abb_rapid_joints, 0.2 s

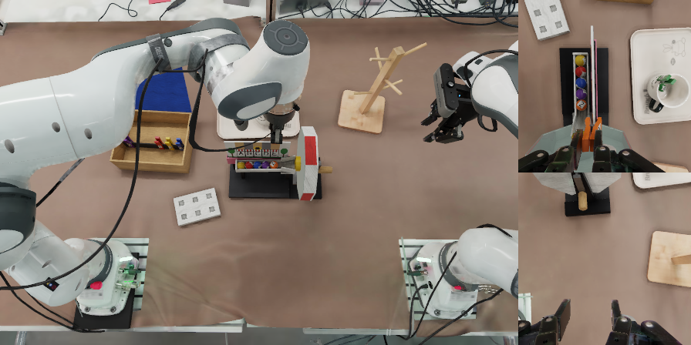R joints -7 -40 15 -151 25 110 -89, 328 -409 304, -5 22 -97, 99 -8 -7, 45. L joints -35 11 -27 -100 7 111 -153, 319 -6 322, 4 1 -100, 100 -2 4, 14. Camera -43 27 1046, 32 1 -95, 0 -100 -1
T_ROB_R: MoveAbsJ [-7.3,-40.0,15.3,-151.3,24.7,110.1,-89.1], vmax, fine, tool0;
T_ROB_R: g_MoveTo 45.3;
T_ROB_L: MoveAbsJ [-34.9,10.9,-26.6,-99.9,7.1,110.8,-152.8], vmax, fine, tool0;
T_ROB_L: g_MoveTo 13.6;

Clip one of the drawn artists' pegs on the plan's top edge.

T_ROB_R: g_MoveTo 45.0;
T_ROB_L: MoveAbsJ [-34.8,11.5,-26.6,-100.0,6.8,111.3,-152.7], vmax, fine, tool0;
T_ROB_L: g_MoveTo 0.0;
